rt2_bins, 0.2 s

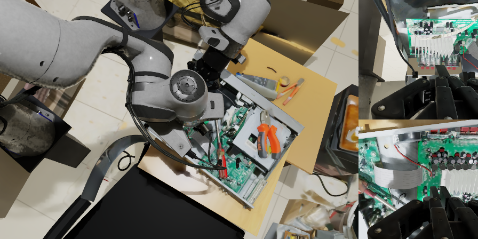R 407 33 94, 1 8 -100, -99 13 0, 9. L 351 113 107, -8 -73 -67, 99 -11 0, 1. Camera 526 -175 959, -17 22 -96, 79 61 0

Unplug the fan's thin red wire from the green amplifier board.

0 128 128 128 128 128 128 229 128 128 128 128 128 128 255
